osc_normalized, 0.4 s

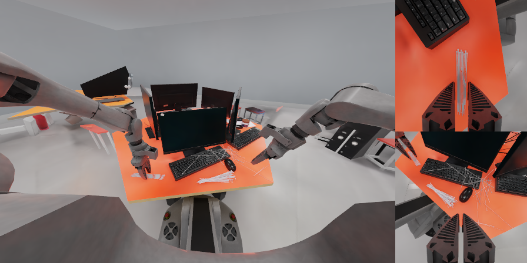R 188 -275 159, 27 30 -91, 74 -67 0, 10. L 206 332 16, 0 0 -100, -100 6 0, 39. Base. Camera -241 25 587, 86 0 -50, 1 -100 1

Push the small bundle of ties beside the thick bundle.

[0.000, 0.000, 0.000, 0.000, 0.000, 0.000, 0.81, 0.001, -0.002, -0.004, 0.000, 0.000, 0.000, 0.43, 0.000, 0.000, 0.000]
